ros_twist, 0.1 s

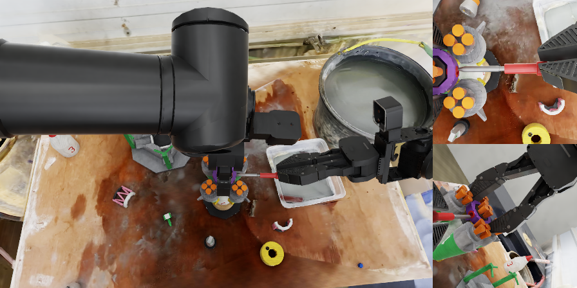R 349 -160 205, -4 97 -23, 86 -8 -51, 14. L 354 -34 202, 0 1 -100, -99 11 0, 48. Camera 155 -5 761, 44 -3 -90, -7 -100 0

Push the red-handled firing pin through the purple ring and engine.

right_twist: {linear: {x: 0.000, y: 0.000, z: 0.000}, angular: {x: 0.00, y: 0.00, z: 0.00}}
right_gripper: {position: 0.000}
left_twist: {linear: {x: -0.006, y: 0.001, z: -0.004}, angular: {x: 0.00, y: 0.00, z: 0.00}}
left_gripper: {position: 0.004}
